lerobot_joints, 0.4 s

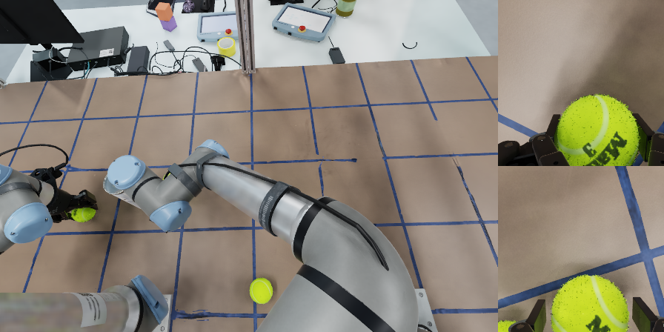R joints 139 -48 77 -119 -91 157, 385 260 30, 0 0 -100, -95 31 0, 79. L joints -45 -96 -133 -41 90 14, 376 562 40, -1 0 -100, 50 -86 0, 64. Camera 183 -28 784, 41 4 -91, -2 -100 -6
{"right_j1.pos": 138.8, "right_j2.pos": -47.5, "right_j3.pos": 77.2, "right_j4.pos": -119.5, "right_j5.pos": -90.9, "right_j6.pos": 156.8, "right_grip.pos": 90, "left_j1.pos": -44.8, "left_j2.pos": -95.7, "left_j3.pos": -132.7, "left_j4.pos": -41.2, "left_j5.pos": 89.9, "left_j6.pos": 14.3, "left_grip.pos": 73}

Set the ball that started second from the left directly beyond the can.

{"right_j1.pos": 138.8, "right_j2.pos": -59.9, "right_j3.pos": 85.0, "right_j4.pos": -115.2, "right_j5.pos": -90.5, "right_j6.pos": 158.2, "right_grip.pos": 100, "left_j1.pos": -55.0, "left_j2.pos": -93.0, "left_j3.pos": -121.9, "left_j4.pos": -54.7, "left_j5.pos": 89.8, "left_j6.pos": 6.8, "left_grip.pos": 27}
